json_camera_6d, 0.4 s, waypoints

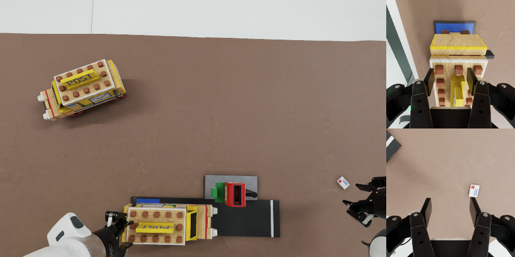R 442 184 685, -5 11 99, 68 -72 11, 57. L -169 276 655, 23 15 96, 1 -99 15, 53. Camera 878, 2 -15 -99
{"right": {"position": [0.442, 0.184, 0.685], "rotation": [-0.729, -0.683, 0.038, 0.683, -0.723, 0.109], "gripper": 0.057}, "left": {"position": [-0.169, 0.276, 0.655], "rotation": [-0.972, 0.022, 0.233, 0.013, -0.989, 0.150], "gripper": 0.053}}

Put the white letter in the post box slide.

{"right": {"position": [0.512, 0.189, 0.786], "rotation": [-0.657, -0.747, 0.105, 0.754, -0.647, 0.115], "gripper": 0.057}, "left": {"position": [-0.170, 0.277, 0.655], "rotation": [-0.973, 0.014, 0.232, 0.023, -0.988, 0.153], "gripper": 0.053}}
